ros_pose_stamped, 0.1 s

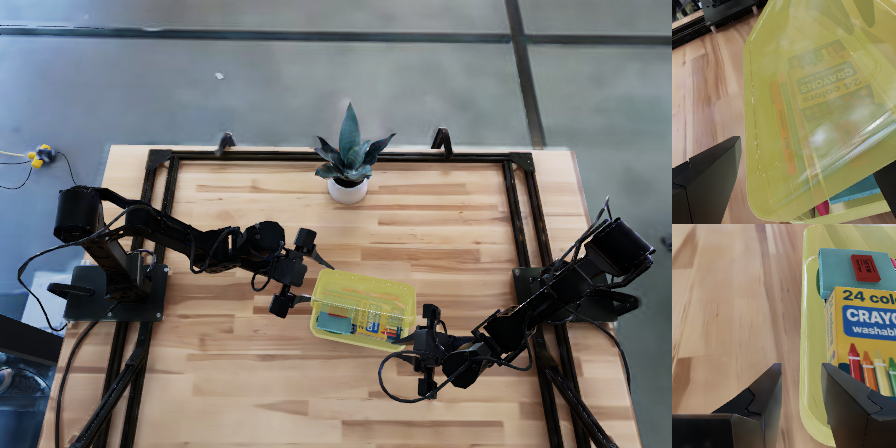R -130 -114 53, 12 82 -55, 99 -14 1, 19. L 1 42 98, -17 -86 -48, -90 34 -29, 67. Camera -301 26 1046, 42 -1 -91, 0 -100 1
right_pose: {position: {x: -0.1297, y: -0.1141, z: 0.0525}, orientation: {x: -0.664, y: -0.580, z: -0.359, w: 0.307}}
right_gripper: {position: 0.0194}
left_pose: {position: {x: 0.0008, y: 0.0424, z: 0.0981}, orientation: {x: 0.427, y: -0.745, z: 0.385, w: 0.337}}
left_gripper: {position: 0.0668}

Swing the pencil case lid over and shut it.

right_pose: {position: {x: -0.1310, y: -0.1233, z: 0.0599}, orientation: {x: -0.663, y: -0.577, z: -0.360, w: 0.313}}
right_gripper: {position: 0.0205}
left_pose: {position: {x: -0.0032, y: 0.0432, z: 0.0957}, orientation: {x: 0.416, y: -0.754, z: 0.388, w: 0.328}}
left_gripper: {position: 0.0676}
